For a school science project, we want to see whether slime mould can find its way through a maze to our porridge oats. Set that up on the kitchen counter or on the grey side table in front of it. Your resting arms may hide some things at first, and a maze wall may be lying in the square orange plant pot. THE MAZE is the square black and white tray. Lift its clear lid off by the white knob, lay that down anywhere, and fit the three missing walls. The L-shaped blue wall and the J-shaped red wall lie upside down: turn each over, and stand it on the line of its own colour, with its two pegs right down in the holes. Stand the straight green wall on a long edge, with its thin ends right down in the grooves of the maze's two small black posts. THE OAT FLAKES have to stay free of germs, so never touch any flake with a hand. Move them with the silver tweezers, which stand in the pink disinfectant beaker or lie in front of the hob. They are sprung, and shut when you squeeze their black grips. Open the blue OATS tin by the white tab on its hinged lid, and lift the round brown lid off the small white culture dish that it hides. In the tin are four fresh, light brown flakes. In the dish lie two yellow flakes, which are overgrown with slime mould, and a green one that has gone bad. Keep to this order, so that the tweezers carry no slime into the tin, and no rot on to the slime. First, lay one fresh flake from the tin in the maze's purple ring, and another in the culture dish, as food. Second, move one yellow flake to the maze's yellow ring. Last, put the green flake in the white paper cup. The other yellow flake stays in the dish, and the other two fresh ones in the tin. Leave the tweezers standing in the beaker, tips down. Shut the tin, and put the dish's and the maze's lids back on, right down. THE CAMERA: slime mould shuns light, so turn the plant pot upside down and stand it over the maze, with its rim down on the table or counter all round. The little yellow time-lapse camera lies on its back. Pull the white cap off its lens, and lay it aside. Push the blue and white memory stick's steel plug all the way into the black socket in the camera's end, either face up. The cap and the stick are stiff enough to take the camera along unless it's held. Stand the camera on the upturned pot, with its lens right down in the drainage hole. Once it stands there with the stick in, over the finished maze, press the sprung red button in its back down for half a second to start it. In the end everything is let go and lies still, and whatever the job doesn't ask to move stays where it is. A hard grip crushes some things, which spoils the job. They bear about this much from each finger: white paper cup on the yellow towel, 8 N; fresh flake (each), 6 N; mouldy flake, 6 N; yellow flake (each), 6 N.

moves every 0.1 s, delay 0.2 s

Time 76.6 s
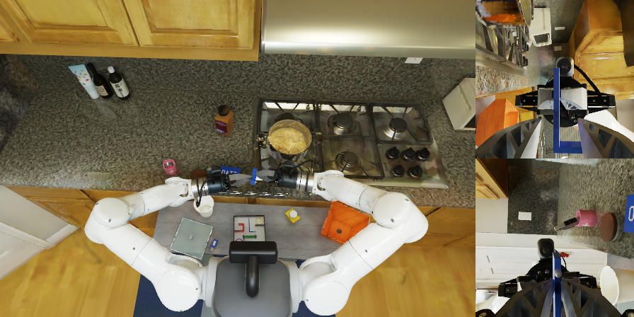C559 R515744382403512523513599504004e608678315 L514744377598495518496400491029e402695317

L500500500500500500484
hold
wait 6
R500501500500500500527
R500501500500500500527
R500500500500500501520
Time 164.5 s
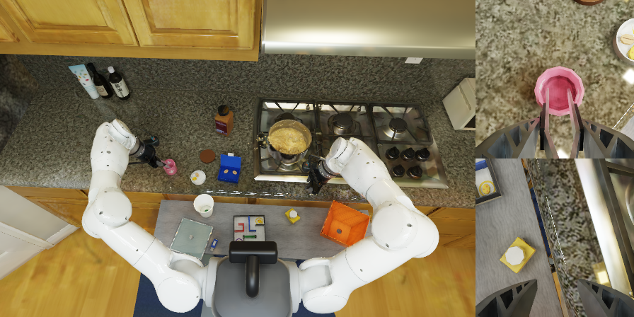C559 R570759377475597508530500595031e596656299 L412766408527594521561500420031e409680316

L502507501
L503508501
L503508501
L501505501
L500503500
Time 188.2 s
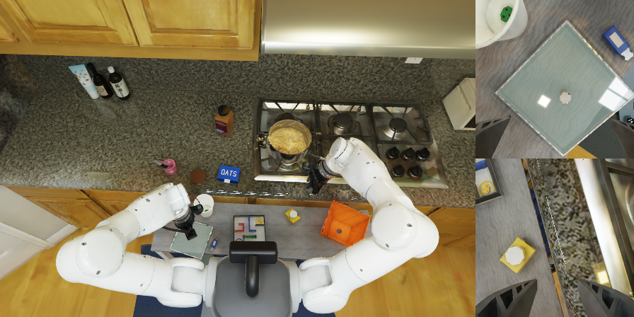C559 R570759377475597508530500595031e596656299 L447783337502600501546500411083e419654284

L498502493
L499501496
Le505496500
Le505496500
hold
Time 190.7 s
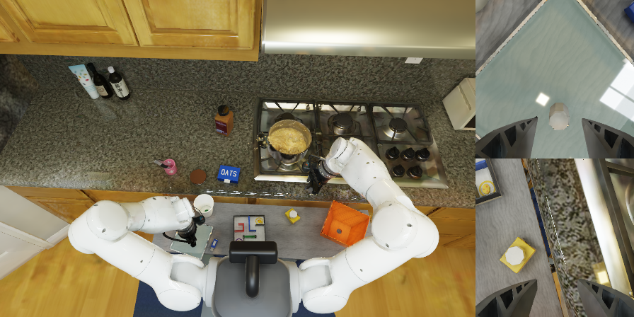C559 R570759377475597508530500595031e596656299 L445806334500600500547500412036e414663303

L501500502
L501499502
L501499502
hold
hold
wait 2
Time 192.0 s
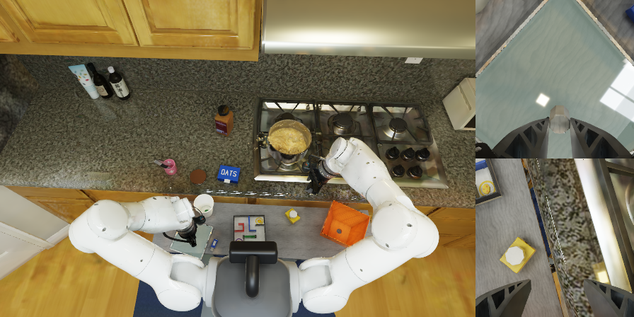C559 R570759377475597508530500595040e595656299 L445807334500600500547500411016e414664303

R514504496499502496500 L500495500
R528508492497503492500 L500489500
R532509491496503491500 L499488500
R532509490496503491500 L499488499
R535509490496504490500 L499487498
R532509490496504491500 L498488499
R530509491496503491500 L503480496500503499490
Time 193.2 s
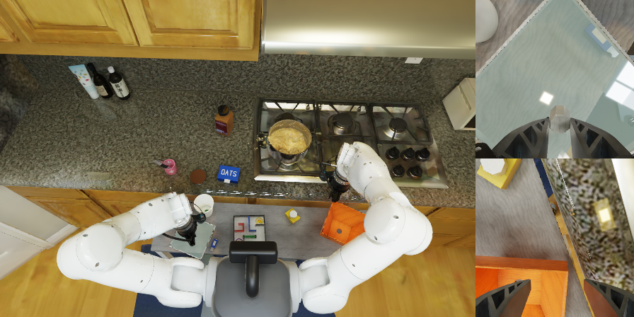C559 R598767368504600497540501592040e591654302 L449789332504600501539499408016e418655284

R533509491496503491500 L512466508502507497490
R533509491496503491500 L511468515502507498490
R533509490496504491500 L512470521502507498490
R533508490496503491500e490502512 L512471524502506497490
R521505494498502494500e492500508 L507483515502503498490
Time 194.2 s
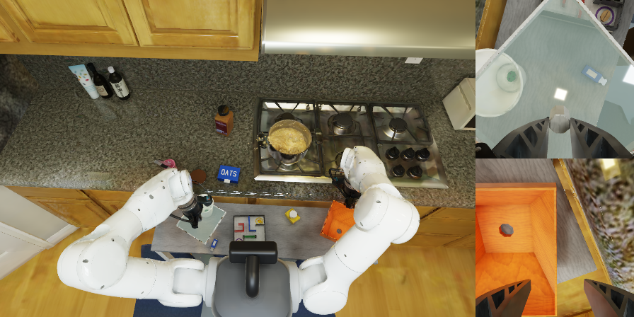C559 R618772362523597488546500589040e587655308 L461764346514599500520498402016e423651281

L509485523500504498490
L510480531501505498490
L506488520501503499490
L506490521501503499490
L509489526500504499490
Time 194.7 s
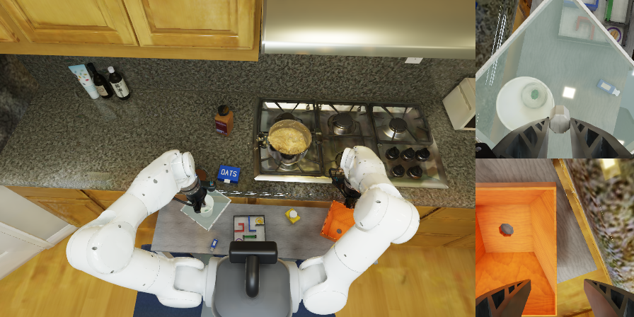C559 R618772362523597488546500589040e587655308 L465757355517598501514498401016e425651288

L510486534501504498490
L506491521e501504517
L505493522501502499490
L509492528500504498490
L509490535501505499490
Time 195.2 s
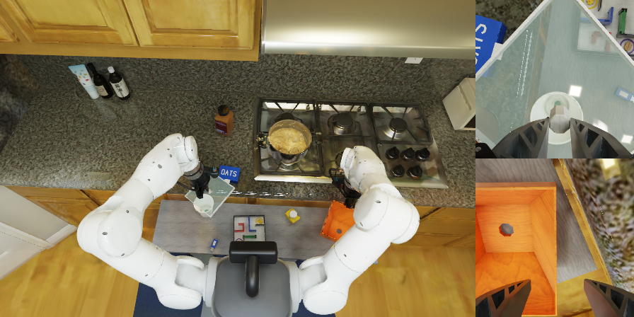C559 R618772362523597488546500589040e587655308 L469752368520598500508499400016e429651298

L505494522
L506496522500502499490
L509496529500502498490
L511495537501502498490
L507497522
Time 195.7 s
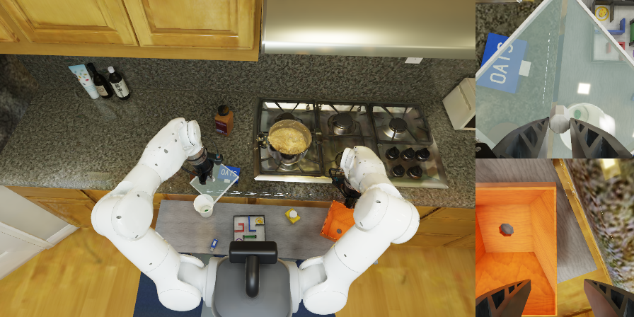C559 R618772362523597488546500589040e587655308 L473748382523597500502499400016e433654308

L515508510499497501490
L525517505498492502490
L524517504499493502490e510504512
L517519491499493503490e501501503
L517521480499491503490
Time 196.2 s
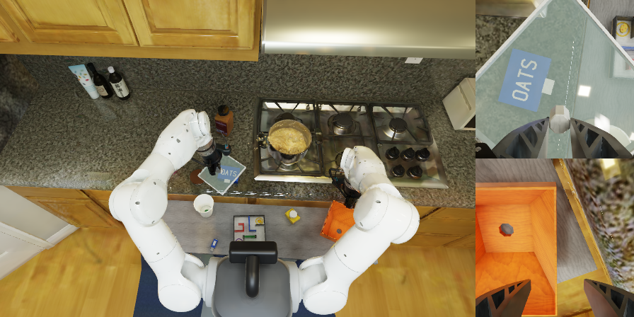C559 R618772362523597488546500589040e587655308 L481751389522597501508499400016e439656316

L518523472498490503490
L510514482499494502490
L509514482498495502490
L512518479499491503490
L515523472498490504490
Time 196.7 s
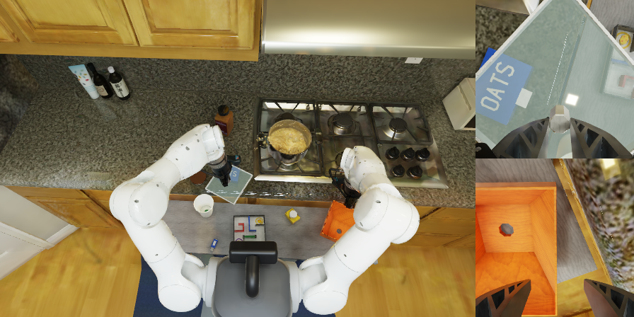C559 R618772362523597488546500589040e587655308 L488760381518598502523498403016e439655315

L509514481499495503490
L509514482499495503490
L512518479499491503490
L514523471498491504490e525491496
L507515482499495503490e524490494
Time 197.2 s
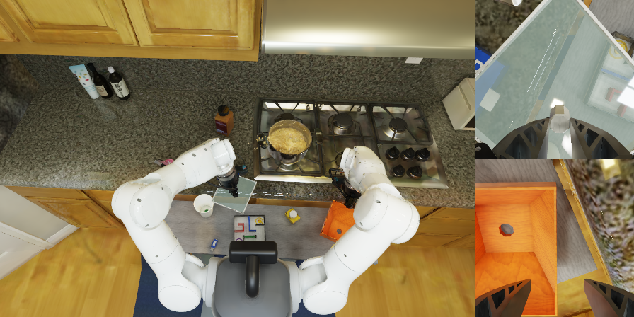C559 R618772362523597488546500589040e587655308 L495769370513599503540497408016e443653314

L504514484499495503490
L508518480499491503490
L513523472498490504490
L507515483499495503490e527495495
L506514483499495504490e529496494
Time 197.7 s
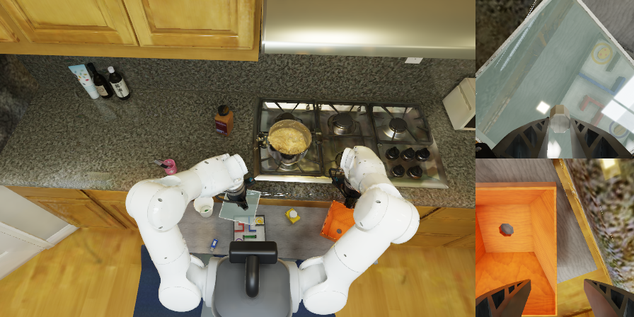C559 R618772362523597488546500589040e587655308 L500777361510599502552497415016e452651312

L509518479499491504490
L511521475499492504490
L506514484499495503490
L504511487499496503490
L505511488500495502490
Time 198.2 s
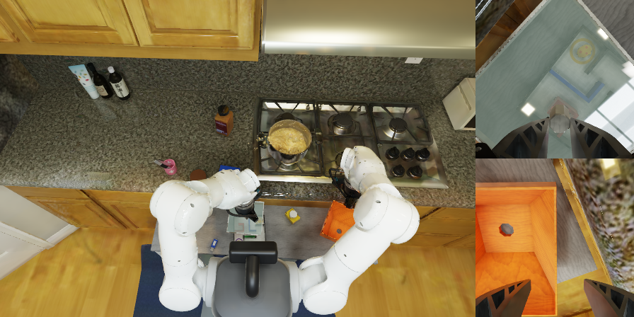C559 R618772362523597488546500589040e587655308 L506786350504600501563498422016e468649310

L505511487500496502490
L503509489500496502490
L502508491499497502490
L501506493e502503505
L502505494500498501490e498503506
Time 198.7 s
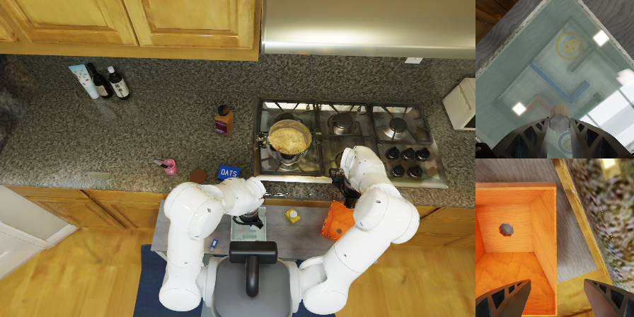C559 R618772362523597488546500589040e587655308 L509790345502600501569499428016e474650309

L503505493499497501490
L502506493
L501506494500499501490
L501503496
L498502497e497501504
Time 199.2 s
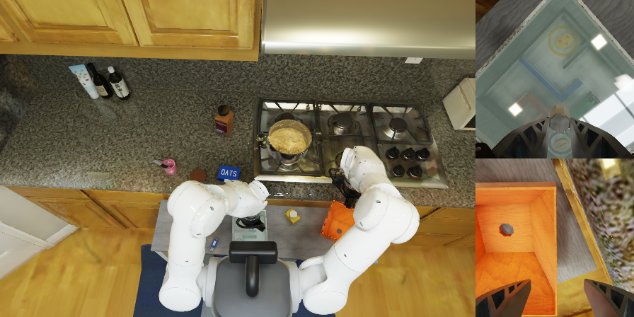C559 R618772362523597488546500589040e587655308 L510792343501600500572499430016e475651310

L498501500e496502505
L499501498
L499501498
L499500499
L499500499
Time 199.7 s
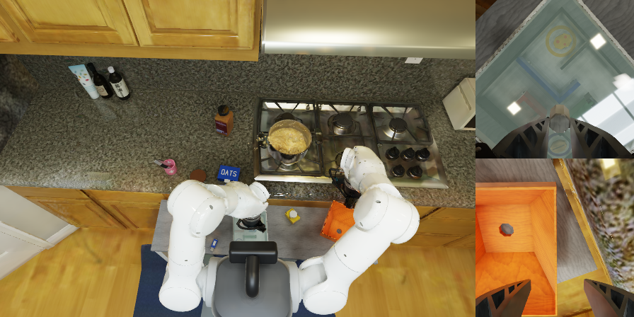C559 R618772362523597488546500589040e587655308 L511793342501600501572500430016e475651311

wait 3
L499503500499500500490
L499506500498500499490
L499508501
L500507502499499498490
L499507501499499498490e487506514
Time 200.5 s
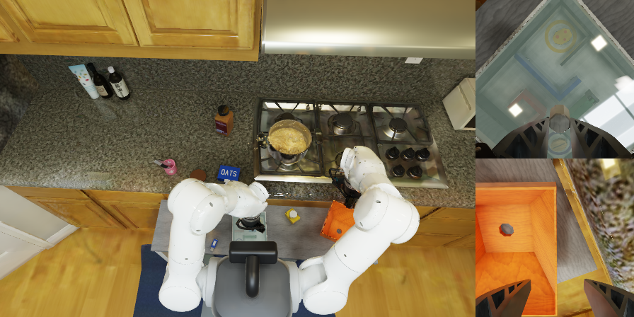C559 R618772362523597488546500589040e587655308 L510795342501600499572499430016e475652313

L499507501498500498490e485507515
L500507500498500498490
L501507501
L501507502
L501505501
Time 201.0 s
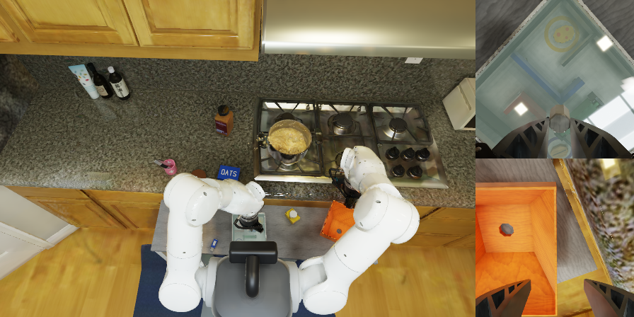C559 R618772362523597488546500589040e587655308 L509798342503600497572495431016e471655318

L502502499
L504500498e496501503
L503501498501500501490e498502503
L503503498502500501490
L501504499503501502490
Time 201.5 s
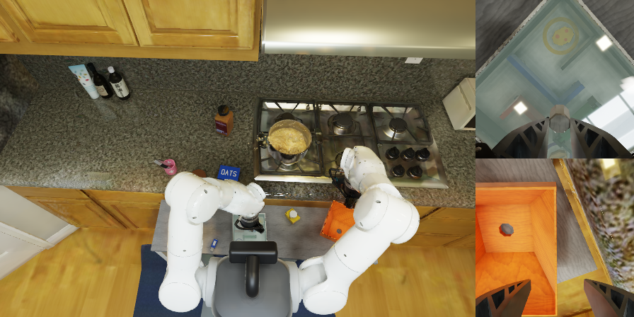C559 R618772362523597488546500589040e587655308 L510800342503600497572496431016e472656320

L501504499503501503490
L501503500
L500503500e492505509
L500503501e487506511
L502503499
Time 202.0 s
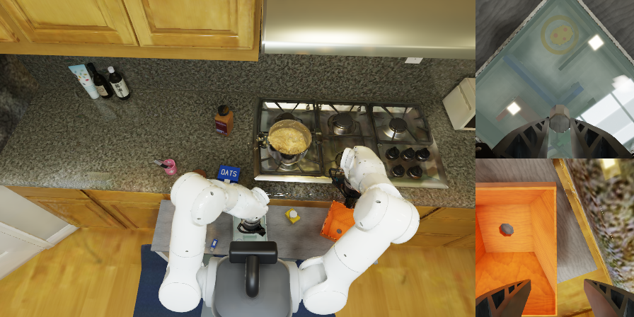C559 R618772362523597488546500589040e587655308 L510801341499600501572501430016e474656319

L501502500
L500500500
hold
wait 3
R500500500500500500487 L500500500500500500530
R500500500500500500487 L500500500500500500530
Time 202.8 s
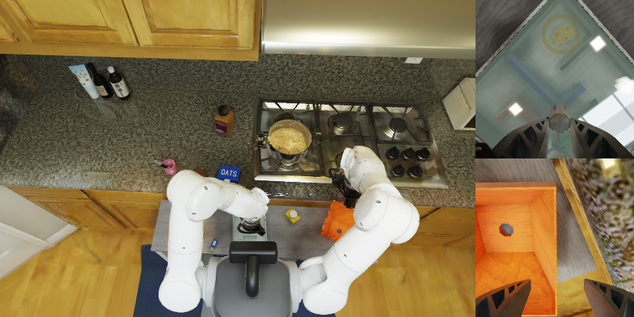C559 R618772362523597488546500589040e587655308 L510802341500600501572501430016e472658322

R500500500500500500492 L500500500500500500524
L500500500500500500505
hold
hold
hold
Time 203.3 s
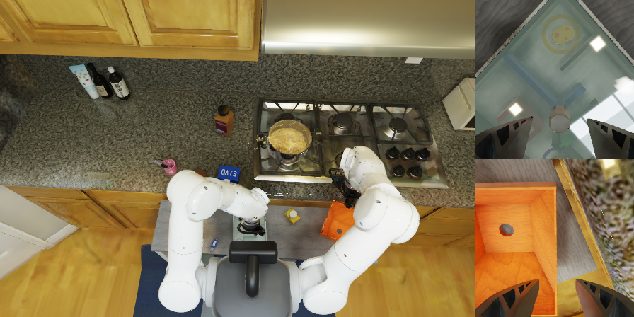C559 R618772362523597488546500589028e587655308 L510802341500600501572501430044e471657322

R503515498 L500487500
R506527497 L500475500
R505529493 L502474502
R504521495 L501480505500502493500
R503515497 L500484508499503489500
R502512498 L497487508499501489500
R501507498 L498493503499500494500
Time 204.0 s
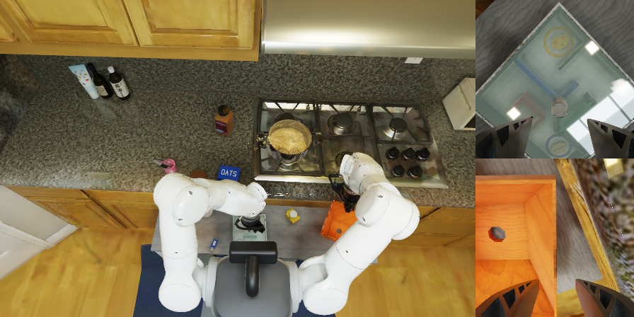C559 R620782361523597489546500589028e590659311 L511792343506600501570496428044e463654318

R501506498 L498495502499501495500e476504502
R501506499 L499494504500502494500e474505502
R501507499 L499494503499501493500
R501506499 L499495502499501494500
R501506499 L499495503499500495500
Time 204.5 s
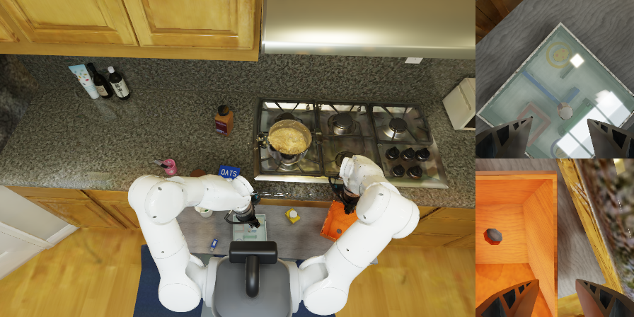C559 R621786361523597488546500589028e591660313 L510788346519598500567487427044e448655318

R502506499 L499495503499501495500
R501505499 L498496502499501496500
R500503500 L498498500
R500501500
hold
